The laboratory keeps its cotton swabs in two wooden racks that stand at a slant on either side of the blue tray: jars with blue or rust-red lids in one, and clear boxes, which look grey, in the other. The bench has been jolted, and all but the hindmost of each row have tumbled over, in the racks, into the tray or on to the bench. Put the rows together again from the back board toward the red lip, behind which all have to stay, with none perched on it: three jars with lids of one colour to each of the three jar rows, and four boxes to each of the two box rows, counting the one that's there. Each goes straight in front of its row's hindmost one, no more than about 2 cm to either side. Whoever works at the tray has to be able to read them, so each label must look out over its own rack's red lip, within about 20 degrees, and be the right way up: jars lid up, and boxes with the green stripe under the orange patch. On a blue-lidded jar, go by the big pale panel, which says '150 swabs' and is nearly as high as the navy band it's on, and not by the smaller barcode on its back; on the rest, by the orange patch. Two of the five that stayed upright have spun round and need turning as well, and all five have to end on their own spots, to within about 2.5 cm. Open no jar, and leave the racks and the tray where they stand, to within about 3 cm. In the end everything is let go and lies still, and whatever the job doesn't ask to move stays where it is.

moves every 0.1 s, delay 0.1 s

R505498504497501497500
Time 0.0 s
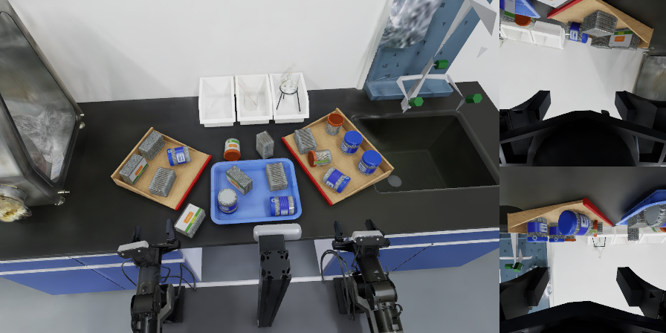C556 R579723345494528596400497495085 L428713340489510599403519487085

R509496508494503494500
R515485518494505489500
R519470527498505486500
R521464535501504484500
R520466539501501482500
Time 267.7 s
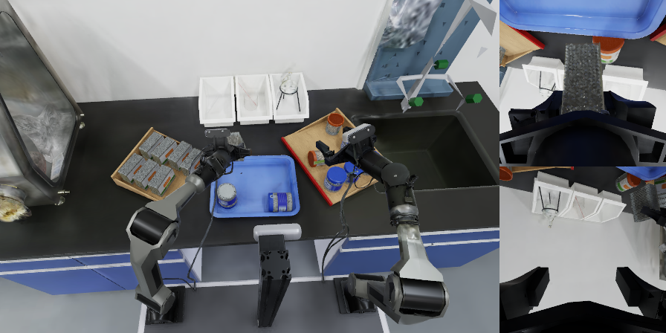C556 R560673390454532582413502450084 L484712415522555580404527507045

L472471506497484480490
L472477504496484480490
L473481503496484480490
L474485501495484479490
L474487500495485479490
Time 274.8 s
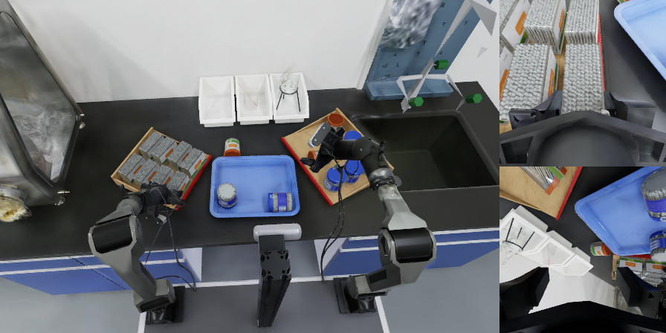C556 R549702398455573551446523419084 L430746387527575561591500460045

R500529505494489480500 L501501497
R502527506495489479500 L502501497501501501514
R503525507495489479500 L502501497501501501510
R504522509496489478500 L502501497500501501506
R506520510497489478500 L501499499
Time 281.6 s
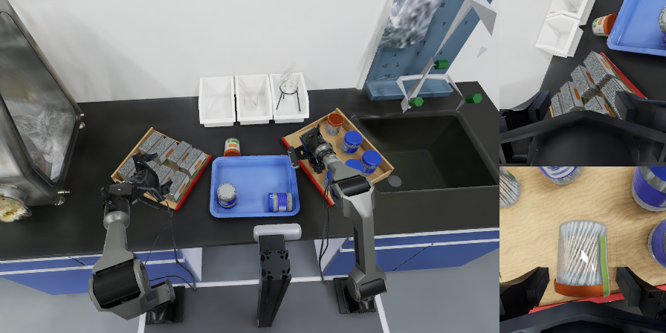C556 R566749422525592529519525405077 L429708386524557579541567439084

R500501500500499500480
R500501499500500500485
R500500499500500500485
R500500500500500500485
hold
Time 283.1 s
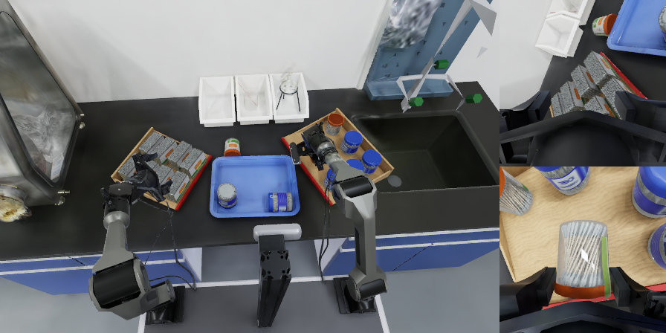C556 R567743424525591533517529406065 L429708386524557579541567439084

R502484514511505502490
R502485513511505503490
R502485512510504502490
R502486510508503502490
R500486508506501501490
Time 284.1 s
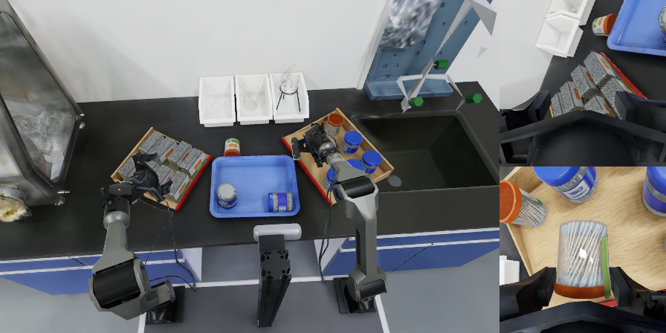C556 R568740428526587542509541409065 L429708386524557579541567439084

R499494503
R500497502
R500498502
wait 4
R503498498504502501490
R506498495508505503490
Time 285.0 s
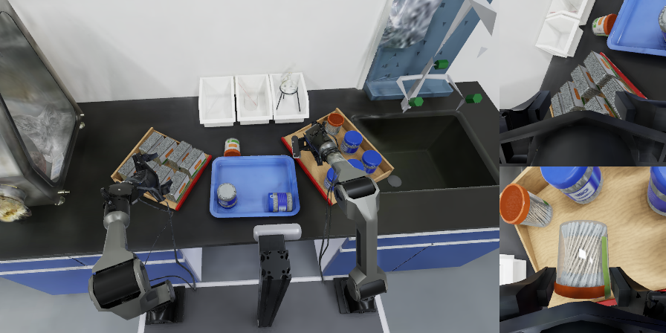C556 R568738429525586545509544411065 L429708386524557579541567439084

R506498492512507506490
R506499491515507508490
R500499493517506512490
R495498496518504514490
R488498498516503517490
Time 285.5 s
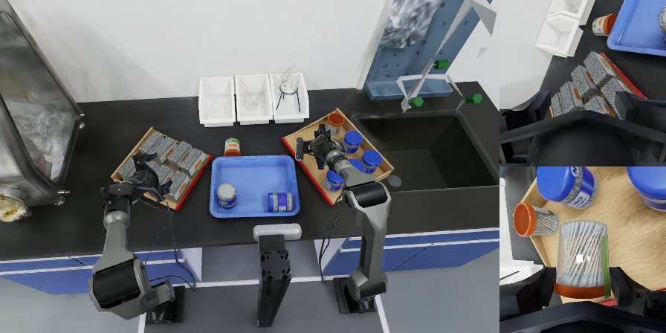C556 R570735426520577560494562422065 L429708386524557579541567439084

R483498499515501519490
R478498499513499521490
R474499499512498523490
R471499499510497524490
R468499498508496525490
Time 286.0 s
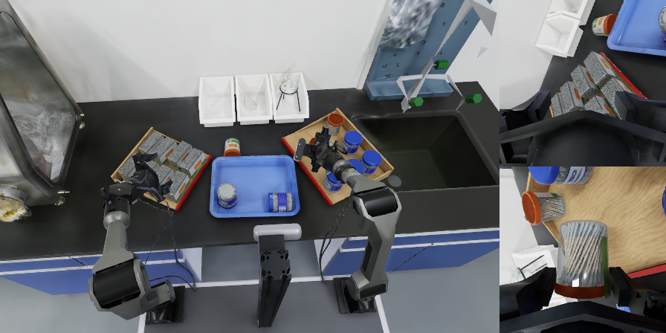C556 R564733426502568573477572434065 L429708386524557579541567439084

R466499497505495526490
R464499496504495527490
R463498495501494528490
R462498494499493529490
R461498491497492528490
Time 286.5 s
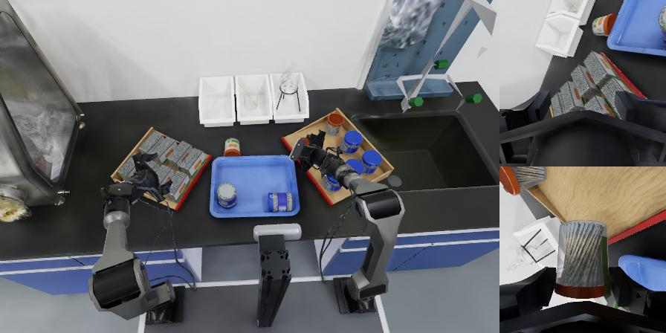C556 R551731425477559577459566437065 L429708386524557579541567439084

R461499490495492528490
R463500489493493528490
R465501489491493528490
R466503488488492527490
R466504487487492526490
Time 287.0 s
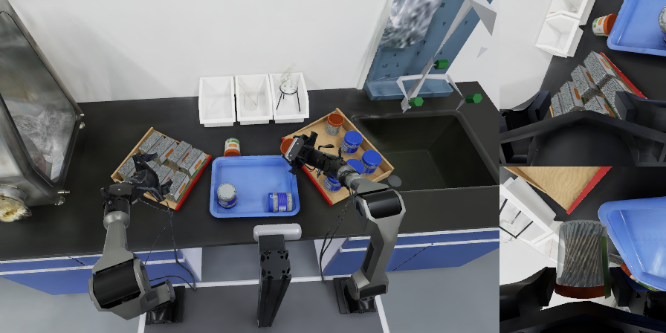C556 R535728420446550568449545427065 L429708386524557579541567439084

R468502488486492525490
R470498490486492524490
R478498494489495519490
R482500495489496518490
R483501496489497517490
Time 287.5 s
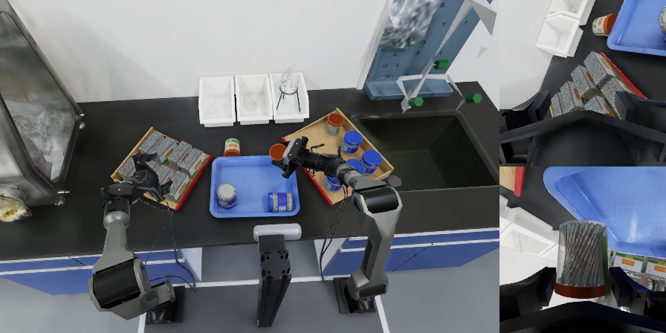C556 R525728413428546552453523415065 L429708386524557579541567439084

R484501497489497516490
R488500499491499513490
R491502501493500512490
R493504503494501511490
R493505503494502511490
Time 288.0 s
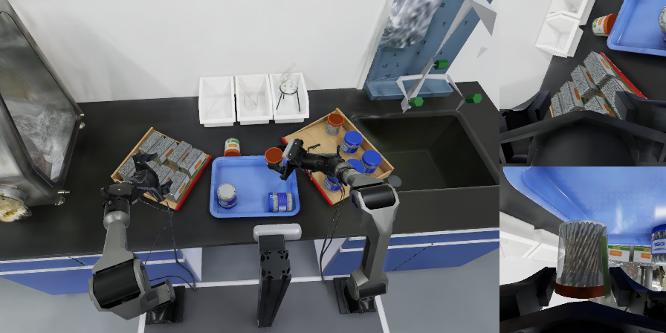C556 R521729411422545544457512411065 L429708386524557579541567439084

R493505504494502511490
R493504504494502511490
R494502504495502511490
R495499505496503510490
R496497506497504509490
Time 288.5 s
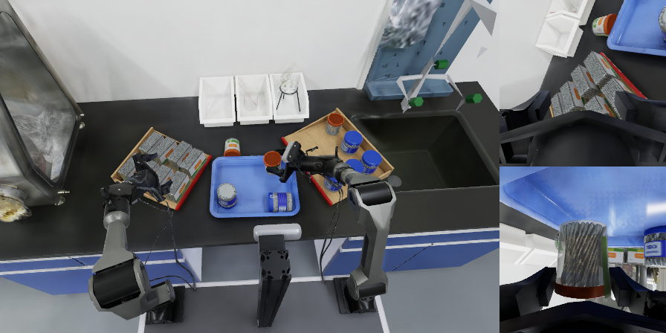C556 R520733409419544539460507409065 L429708386524557579541567439084

R496496507497505509490
R497495507497505509490
R497496507497504509490
R497496507497504508490
R497496506498504507490
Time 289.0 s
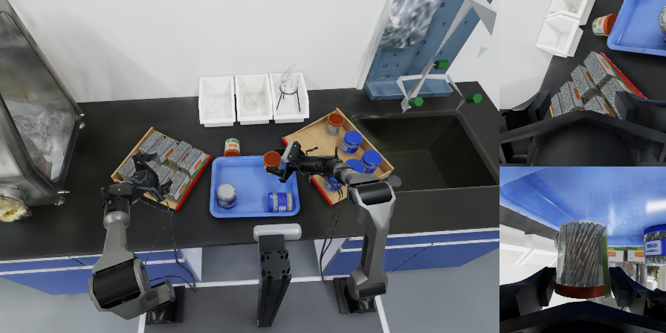C556 R519733409419543539459505409065 L429708386524557579541567439084

R498494506499504506490
R498495504499502504490
R499497501
hold
hold
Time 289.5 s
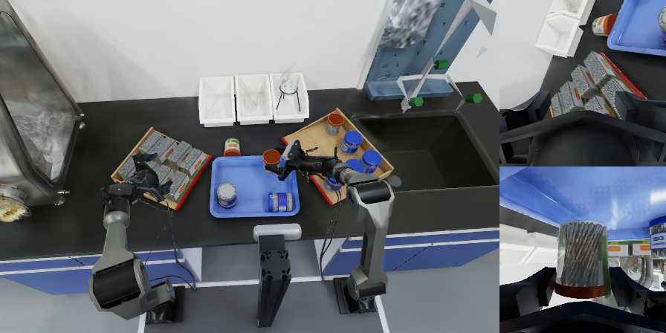C556 R519732411418540541456502410065 L429708386524557579541567439084

hold
hold
R500508500
R499516499500500501490
R500522500
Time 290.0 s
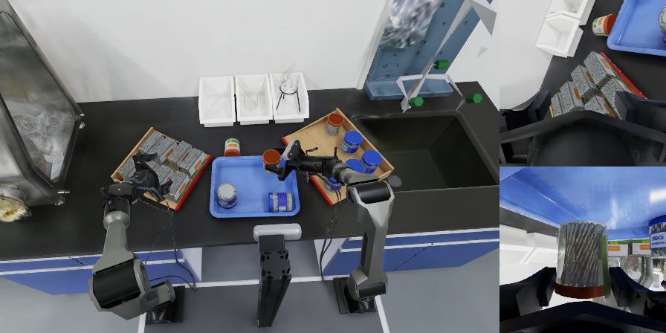C556 R519732411418539541455501410065 L429708386524557579541567439084

R501524499
R501523498
R500520497500499501490
R500516497
R500513496
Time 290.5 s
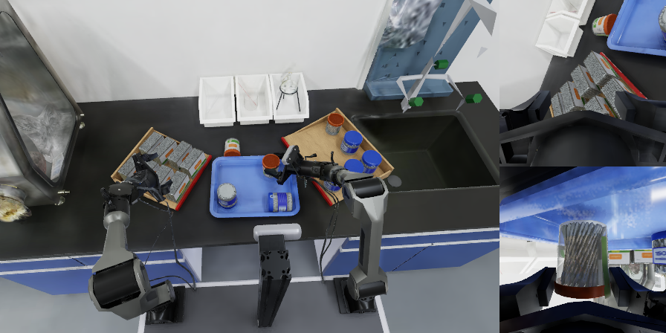C556 R519741412417538541455500411065 L429708386524557579541567439084

R501508496
R501504496
R501502496
R501502496
R501502496500499500520
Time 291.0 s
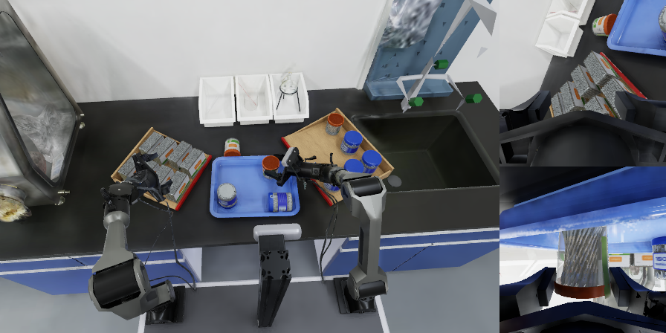C556 R519743412417538542455500411065 L429708386524557579541567439084

R500502495500499500520
R500502496500499500513
R500502497
hold
hold
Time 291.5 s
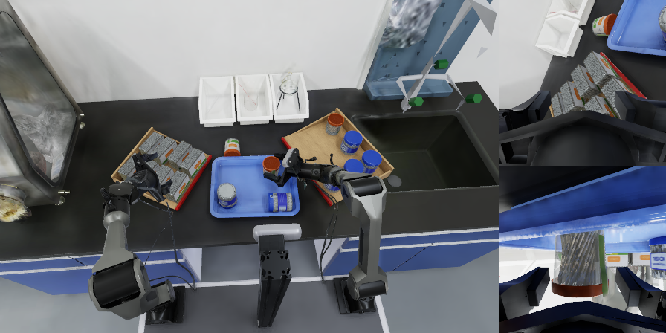C556 R519743411417538541456500410083 L429708386524557579541567439084

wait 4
R500491500
R501481500
R500467501501501501500
R500458503502503502500
R501457510505507506500
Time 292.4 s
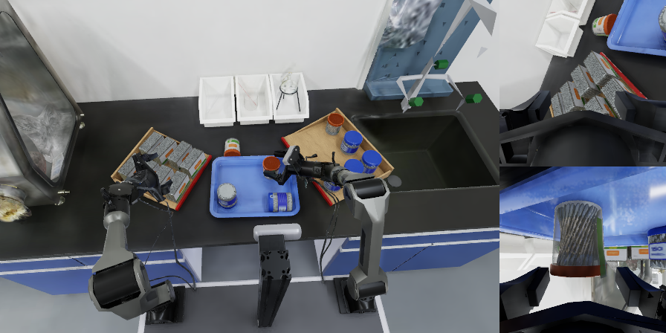C556 R519734411416535542456500410083 L429708386524557579541567439084

R502459517508512510500
R501474515506510508500
R500487509503506504500
R499496503
R498499501
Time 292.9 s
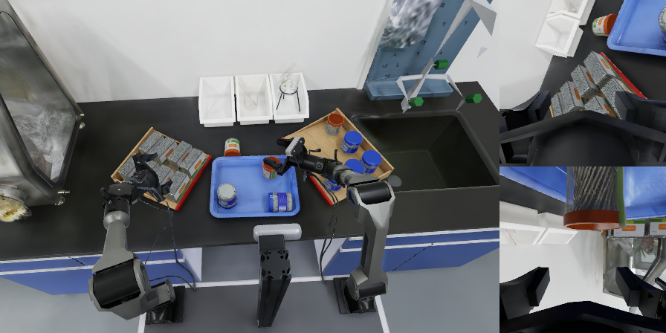C556 R519725415418525552447501415083 L429708386524557579541567439084

R498499500
R498499500
R498499501
hold
hold
hold
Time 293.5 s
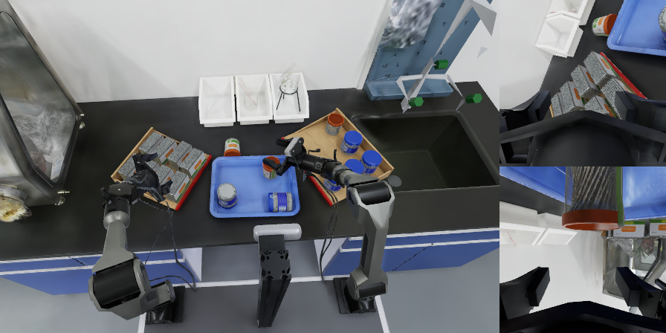C556 R519725415419526552447502415083 L429708386524557579541567439084

hold
R502494505502503503500
R504491509505507505500
R509487514507511507500
R512487517509514508500
R517486520510517507500
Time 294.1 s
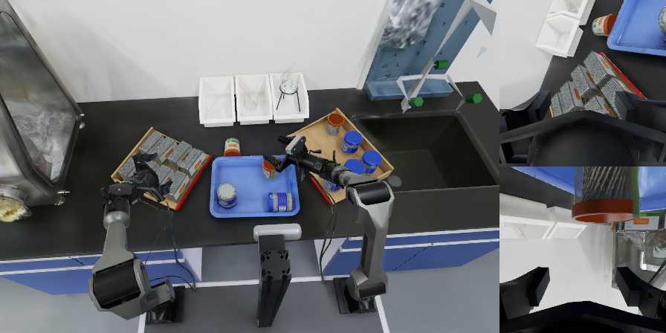C556 R521721420424518563437501423083 L429708386524557579541567439084

R521486522511518507500
R524489523511519505500
R526491523511519504500
R528494523510520503500
R530494522510520502500
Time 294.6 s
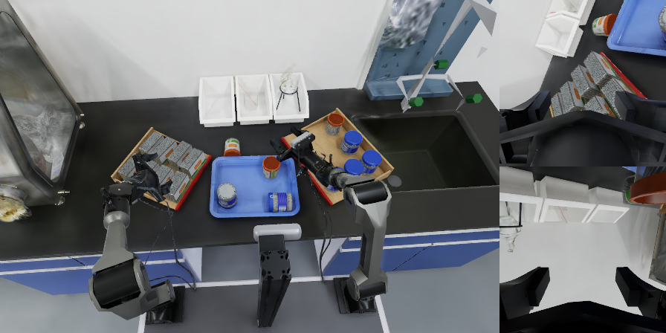C556 R532718431446505584416503446083 L429708386524557579541567439084

R531494521509520500500
R531493521510520499500
R532492521510521498500
R532491520510521497500
R532491518509521496500
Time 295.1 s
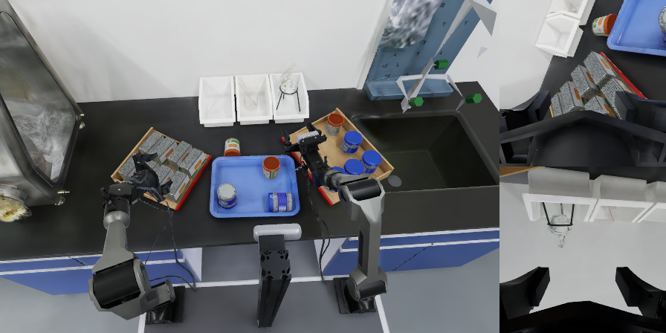C556 R547720441477500597403504477083 L429708386524557579541567439084

R532491517508520495500
R531492516507520495500
R531492515507520495500
R530494514506520494500
R529494513505521494500
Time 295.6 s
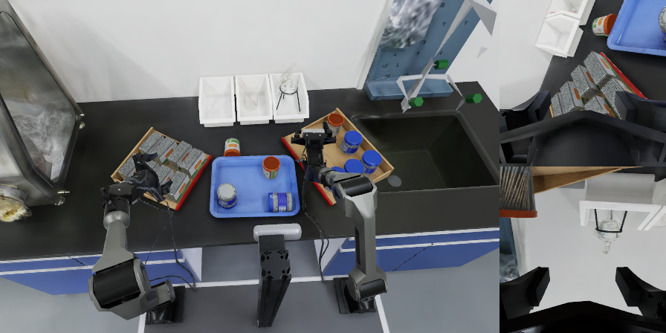C556 R563723448511499599401506511083 L429708386524557579541567439084

R528496511503520494500
R526497510502520494500
R524499510501520495500
R522500510501519496500
R518503510500518497500
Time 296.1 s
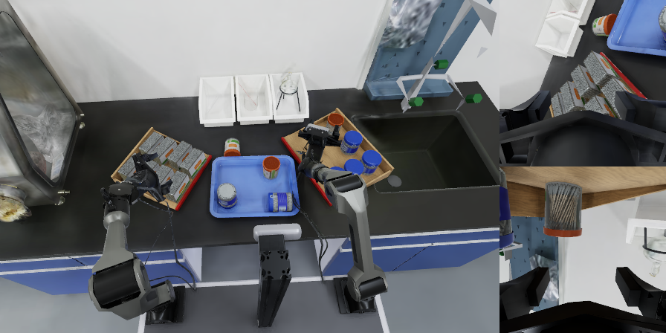C556 R577730452543504590410506543083 L429708386524557579541567439084

R515503510499517498500
R507496509500510496500
R502494510500507496500
R499492511501505496500
R498492512501504496500
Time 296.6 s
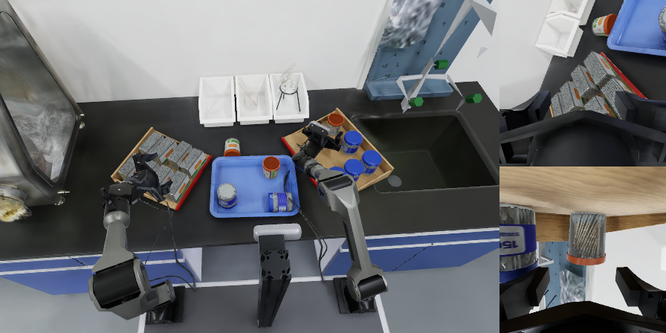C556 R584738454563513577422502563083 L429708386524557579541567439084

R497491511501503495500
R496486510502499493500
R495483511502498493500
R494482513503497493500
R494482514503498494500
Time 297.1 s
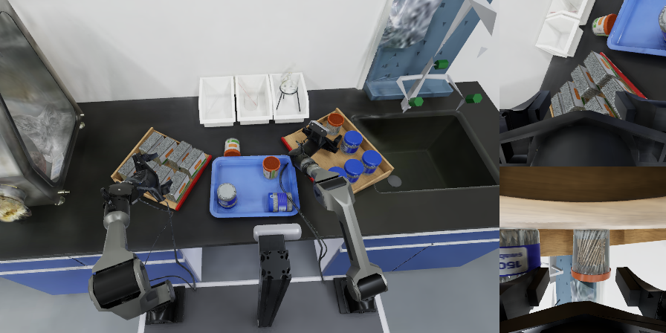C556 R585742455568518571428499570083 L429708386524557579541567439084

R494483513502498494500
R494483513502497493500
R494480512503496491500
R494477511503495490500
R494474511503494490500
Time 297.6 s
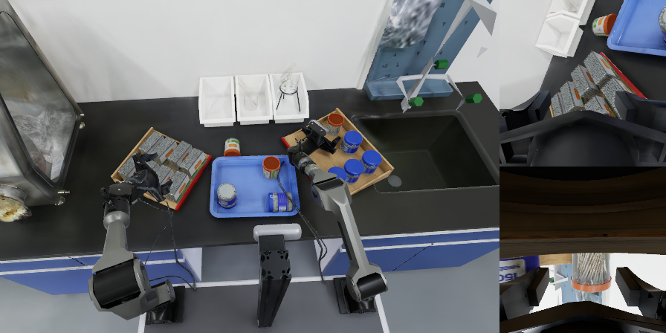C556 R585746455571522567432497573083 L429708386524557579541567439084

R493473511503493490500
R493473511504493490500
R493472512504493489500
R494474511503493490500
R494477510503494491500
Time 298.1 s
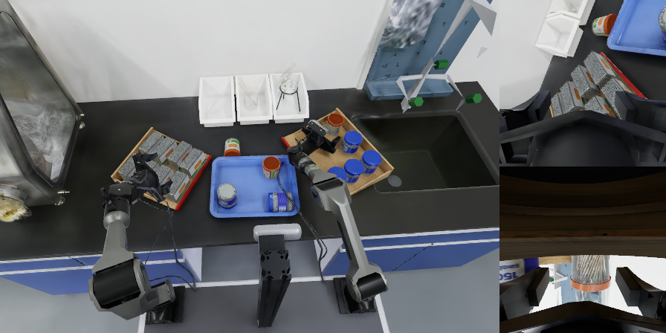C556 R584744456570520568431498572083 L429708386524557579541567439084

R495481508503495493500
R496488506502496495500
R497493504501498497500
R498497502
hold
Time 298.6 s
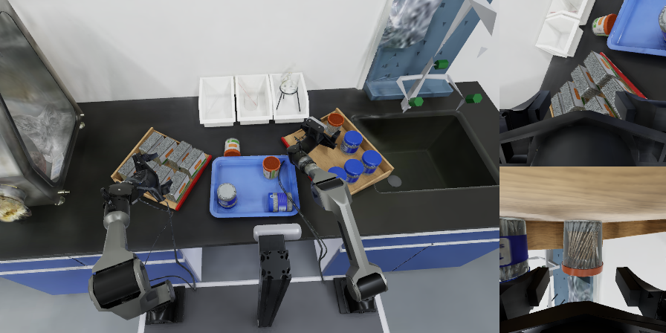C556 R583739458568514572428501569083 L429708386524557579541567439084

hold
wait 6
R507503505
R513504510
R518505514
R522505514
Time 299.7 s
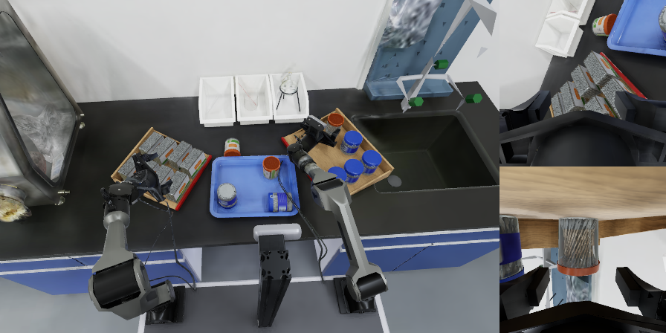C556 R584739461568513573427501568083 L429708386524557579541567439084

R521505513
R518504511
R514504509
R511503507
R509503505
